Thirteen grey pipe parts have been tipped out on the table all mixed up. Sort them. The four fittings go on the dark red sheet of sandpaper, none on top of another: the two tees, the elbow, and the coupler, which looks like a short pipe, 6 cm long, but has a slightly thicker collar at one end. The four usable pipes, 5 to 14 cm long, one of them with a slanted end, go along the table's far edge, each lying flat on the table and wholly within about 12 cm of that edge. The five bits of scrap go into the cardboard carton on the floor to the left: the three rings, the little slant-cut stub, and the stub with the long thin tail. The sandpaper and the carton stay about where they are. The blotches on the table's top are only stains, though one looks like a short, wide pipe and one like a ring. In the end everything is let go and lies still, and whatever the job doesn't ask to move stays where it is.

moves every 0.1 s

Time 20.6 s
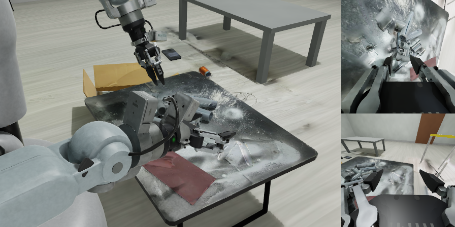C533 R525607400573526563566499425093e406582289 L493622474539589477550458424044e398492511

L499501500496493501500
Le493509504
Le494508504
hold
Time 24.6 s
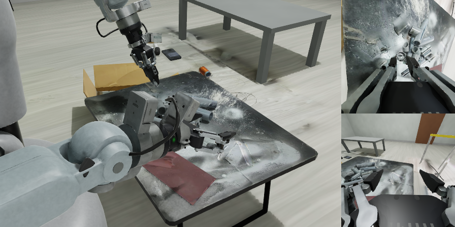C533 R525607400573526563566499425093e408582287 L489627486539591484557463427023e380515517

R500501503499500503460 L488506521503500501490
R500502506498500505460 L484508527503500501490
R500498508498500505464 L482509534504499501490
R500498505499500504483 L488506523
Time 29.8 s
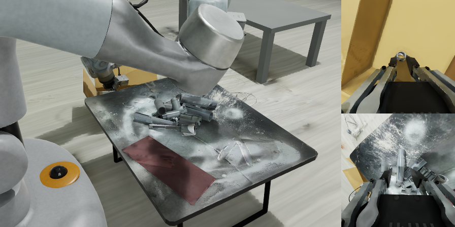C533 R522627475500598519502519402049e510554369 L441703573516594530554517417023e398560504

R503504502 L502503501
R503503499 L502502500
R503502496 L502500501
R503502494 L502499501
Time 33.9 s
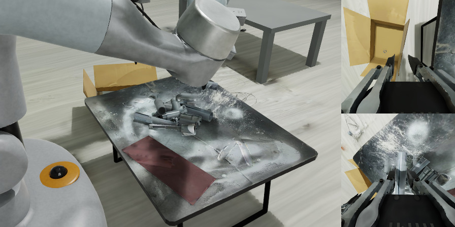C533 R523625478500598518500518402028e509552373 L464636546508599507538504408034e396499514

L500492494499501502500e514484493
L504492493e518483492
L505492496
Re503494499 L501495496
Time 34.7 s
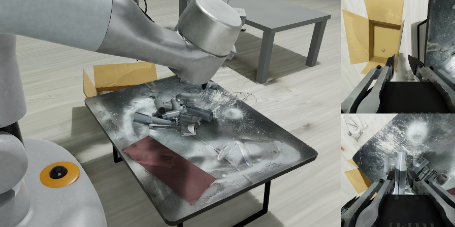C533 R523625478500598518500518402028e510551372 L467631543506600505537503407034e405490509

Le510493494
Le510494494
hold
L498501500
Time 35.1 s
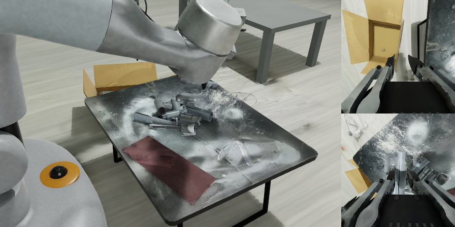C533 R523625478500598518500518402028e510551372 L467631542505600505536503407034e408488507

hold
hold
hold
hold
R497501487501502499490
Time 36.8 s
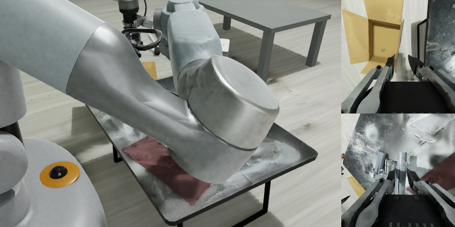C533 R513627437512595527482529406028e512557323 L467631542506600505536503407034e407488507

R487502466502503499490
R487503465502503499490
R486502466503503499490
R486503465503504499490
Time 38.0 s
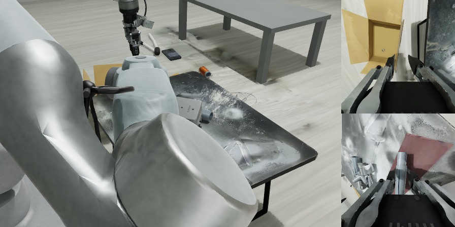C533 R505639404523591535469541414028e497551287 L467631542506600505536503407034e407488507

R498511500500501501514
R499503501500500500512
R500499501501500500509
hold
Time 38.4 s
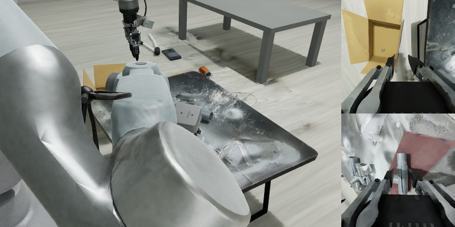C533 R505641404523591535469541414038e496552287 L467631542506600505536503407034e407488507

R498492498
R496485498
R496475497
R497468495
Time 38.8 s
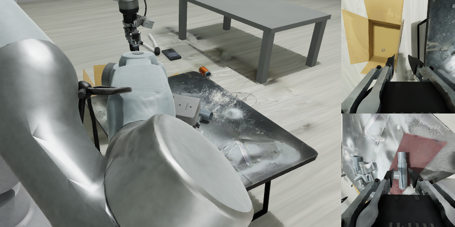C533 R503634402523591535468541414038e496550285 L467631542506600505536503407034e407488507

R497465495e496490490
R496465496e495492491
R496479498
R498492500
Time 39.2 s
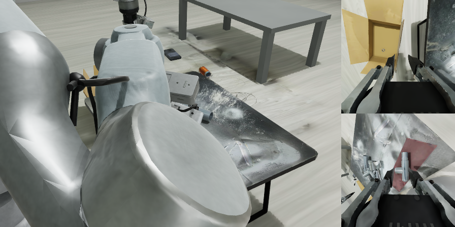C533 R502623401523591535468541415038e495546282 L467631542506600505536503407034e407488507

hold
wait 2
R498500505498495498509
R497500510497491497509
R495500518496487496506
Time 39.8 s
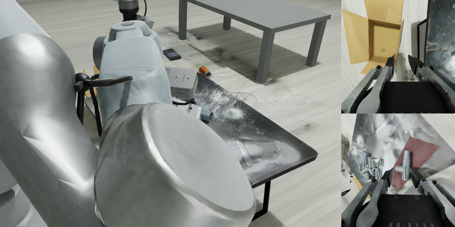C533 R501623403523591534478539411045e497548286 L467631542506600505536503407034e407488507

R496501520495484494500
R495501523496483494500
R496502521495483495500
R496501521495483495500
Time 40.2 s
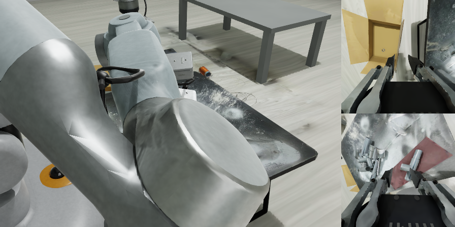C533 R499624412522592534505533406046e502553295 L467631542506600505536503407034e407488507

R497501522496483494500
R496501522495483494500
R496501521495483494500
R496501522496483494500
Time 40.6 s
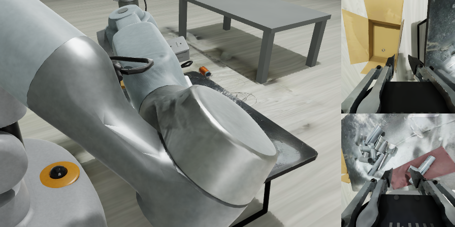C533 R496624420522592533531526409046e507556306 L467631542506600505536503407034e407488507

R496502521495483495500
R496501521495482495500e516492529
R497501522496483494500e516489529
R497501521496483494500
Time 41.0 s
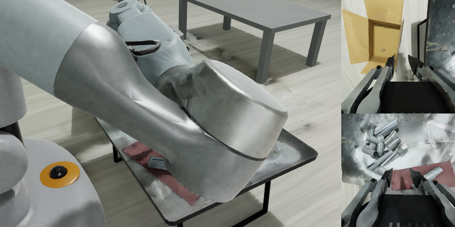C533 R494624428521592532555516418046e512554317 L467631542506600505536503407034e407488507

R495501522495482495500
R497501522496482494500
R497501522496483494500
R496502521496483495500e513481531
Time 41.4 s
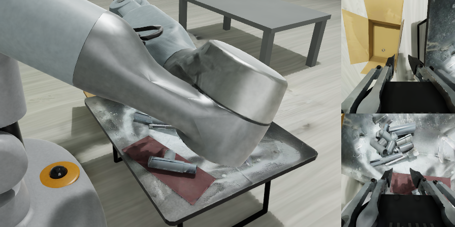C533 R492624437519593532576507435046e515552328 L467631542506600505536503407034e407488507

R496501522496483495500e514475532
R499501520495482494500
R496501521496482494500
R497501522496483494500e507476531
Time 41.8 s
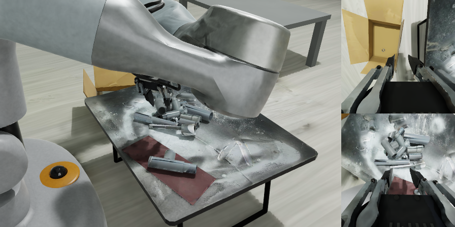C533 R490625445518593532590497457046e519544340 L467631542506600505536503407034e407488507

R496501521496483495500e508470533
R500500521496482494500
R498501520496482494500
R496501521496483495500e502452540
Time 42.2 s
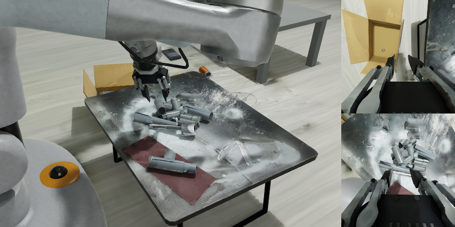C533 R487625453516594531598489483046e521533353 L467631542506600505536503407034e407488507

R498501520496483495500e499440544
R506500512497490495500
R505501509498492496500
R499502511498490497500e493472524
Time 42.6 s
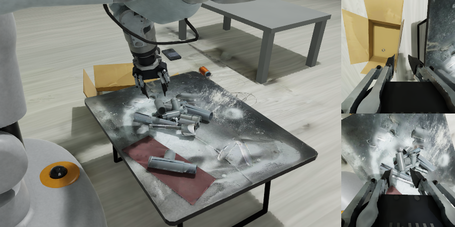C533 R487625459515594531599484500046e520518365 L467631542506600505536503407034e407488507

R499500511498490497500e491469526
R503499508498493496500
R503501506498495497500
R499501507499494498500e491479517
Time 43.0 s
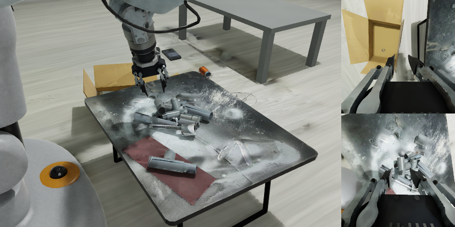C533 R486625462515594531597480511046e517510372 L467631542506600505536503407034e407488507

R500501507499494498500e489474519
R503500507498494497500
R502500507499495498500
R501500504e493487510
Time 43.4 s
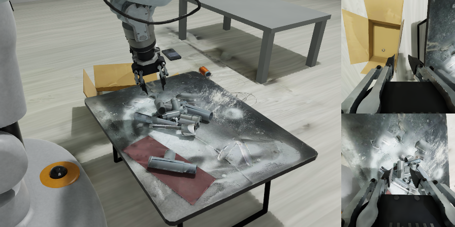C533 R486625465515594531596478519046e514504377 L467631542506600505536503407034e407488507

Re494488508
R502500500
hold
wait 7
R502512503499498500500
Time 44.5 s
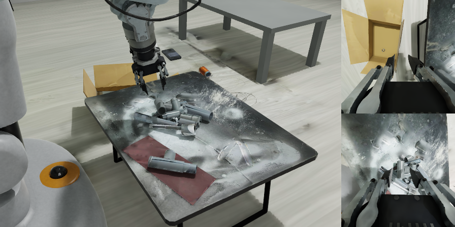C533 R486626465515594531595478520046e512502379 L467631542506600505536503407034e407488507

R504524506499496500500
R505530505
R504528505e495514513
R502522506e495510512
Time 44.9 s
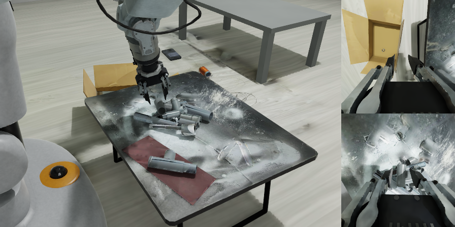C533 R488636468514594531595478523046e511507384 L467631542506600505536503407034e407488507

R503517505
R502509502500501500463
R501503500500501500463
R500500500500500500473
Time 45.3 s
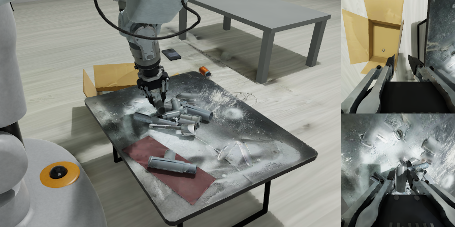C533 R488639469515594530595478522027e510509385 L467631542506600505536503407034e407488507

R500500500500500500484
R500500500500500500484
R500500500500500500484
R500492500
R500484500
R500470501
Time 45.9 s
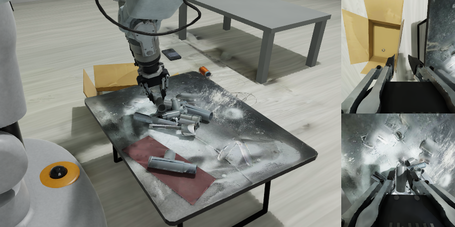C533 R488635469515594530595478522027e510506384 L467631542506600505536503407034e407488507

R500461500
R500473501
R499490501e498489499
R498500498e498495502
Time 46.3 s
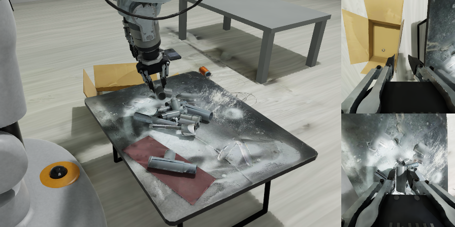C533 R489627469515594530595478522027e510500382 L467631542506600505536503407034e407488507

hold
hold
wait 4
R497502486501496500490 L502499486500504500507
R495503473501493499490 L504499472500508501507
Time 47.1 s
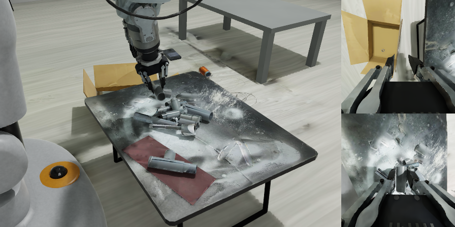C533 R488627466514594532594477526027e511498380 L467631539505600505533503406038e408487507

R495505462500493499490 L506500463499510501505e517485487
R494504463500492500490 L506500462499510501500e521484484
R494504462500492500490e505486480 L503500464500510502500
R496502475500495500490e501488490 L500501477500506501500
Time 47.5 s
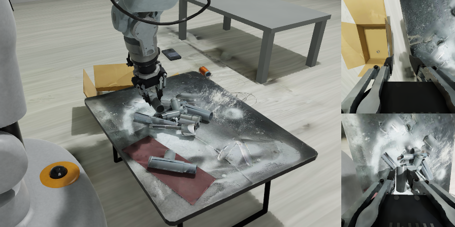C533 R486629452511593534590476536027e514495372 L469631525505600504520503402041e415482501

R496502474500495499490 L502501476499506501500
R497502470502493499490 L505499470499508501500e520488483
R495505461501492499490 L507499462499510500500e524485478
R496503474500495499490 L501500478500506501500
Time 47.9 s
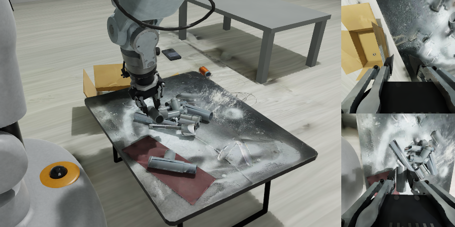C533 R484630441509593537586474544027e515492365 L472631513505600503509502400041e421478496

R495504476500494499490 L498501478500506502500
R497506473502491499490 L503500471500508501500
R495510463501491499490 L506500461499510501500e515492484
R496506475500495499490 L504500476500506500500e512494487
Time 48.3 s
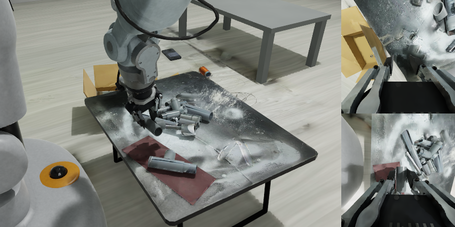C533 R483632430506592539580472553027e517491360 L473631501503600502498502400041e425476491

R497511483500496499490 L503499476500506500500
R500516487501494499490 L503499471500508501500
R498522480500494499490 L506500462499510501500
R499514487500497499490e506514492 L504500476499507500500
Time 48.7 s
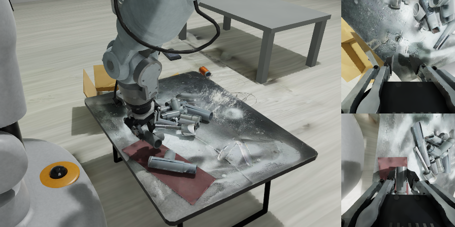C533 R482638424505591541575470559027e518494360 L474631490503600502487502401041e429474487

R499511494e506514493 L503500476499507500500e501501499
R500510501 L505499470500508501500e503502499
R501511502501499500490 L506500461499509501500
R502507502 L503501475499506501500
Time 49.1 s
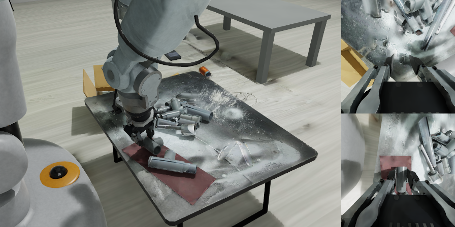C533 R482642423504591541574470560027e519498359 L476630478502600501477502403041e431474485

R502504500 L502501476499507501500
R502501501 L504500471500508501500
L504500466499509501500e505505499
Re502504495 L502500475499507501500e500507505
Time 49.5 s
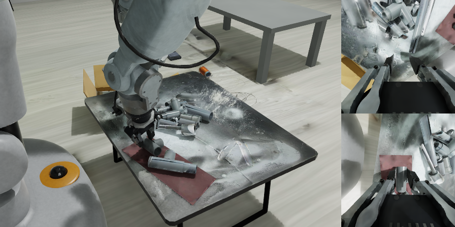C533 R482642423504591541574470560027e519499359 L477630467501600501466501406041e434475483

Re502504495 L502501480499504500500
L502500482499504500500
L501500484499504500500
L502500487500503500500
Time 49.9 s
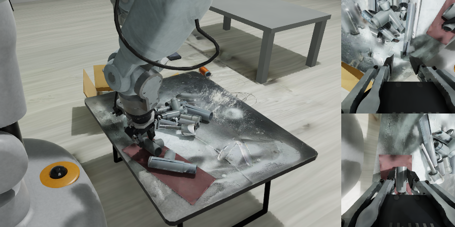C533 R482642423504591541574469560027e519499358 L478630461501600500461500408041e435476483

L501501489500503500500
L501501491e499506505
L501500492500502501500e498506506
L501500491499502501500
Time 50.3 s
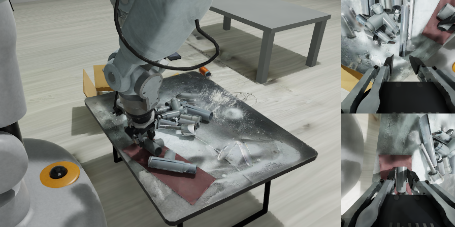C533 R482642423504591541574469560027e519499358 L478630457500600500458500409041e436477483

L503500492499502500500
L501500495
L501500497
hold
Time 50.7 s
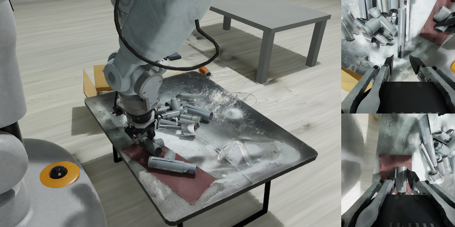C533 R482642423504591541574469560027e519499358 L479630456500600499457500410041e437478483

hold
hold
R500500500500500500514 L500512499
R500500500500500500512 L500524500
R500499500500500500509 L500528500
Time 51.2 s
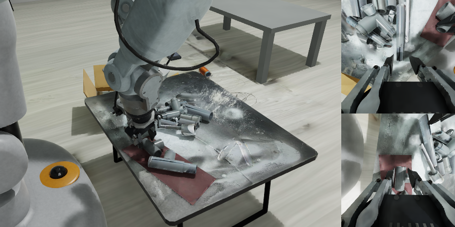C533 R482642423504591541574469560035e519499358 L479636455500600499456499410041e439482483

L500526502e505526510
R500492498 L501520502e502523511
R499485497 L501515500
R499475495 L502507501500500499466
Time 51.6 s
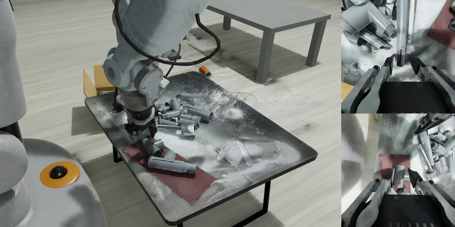C533 R482638422504591541574469560037e519496355 L478644455500600499457499410037e441489486

R498469494 L502502501500500499466
R498465494 L501500501500499500475
R498465494 L501500501500499500486
R498479496 L501499501501500500486
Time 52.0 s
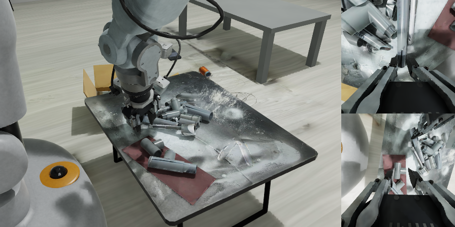C533 R482626420504591541574469560037e517486349 L479644455500600499457500410021e441490486

R499493499 L500499501500500500486
L500495500e495498505
Re497494507 L500490501
Re496493508 L501481499
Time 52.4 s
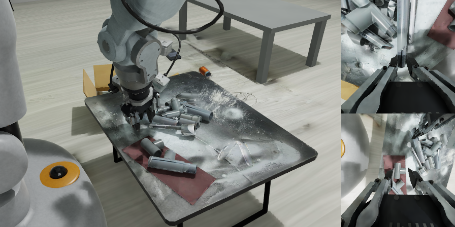C533 R482625420504591541574470560037e516484349 L479641456500600499457499410021e439488487

L501477499
L501479499
L499484499
L499487499
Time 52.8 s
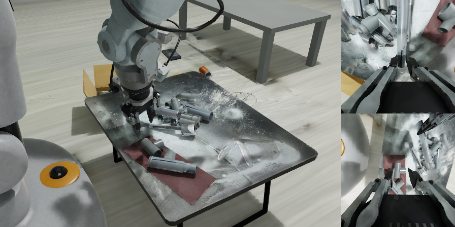C533 R482625420504591541574469560037e516483349 L479634456500600499457500410021e436482487

L500489499
L500490499e499489493
Re497495506 L500491498e500488492
Re497495506 L499493500
